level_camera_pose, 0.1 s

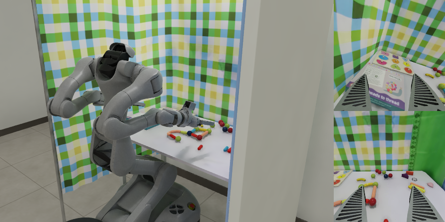R 206 649 1614, 60 35 72, 76 2 -65, 119. L -202 676 1944, 58 40 71, 81 -30 -50, 119. Camera 825, 0 34 94, 100 0 0
R552662654560535572576502435119 L449669736558540571581470450119

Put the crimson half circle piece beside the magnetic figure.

R553662651562535570575502434119 L451670739557541572582472451078
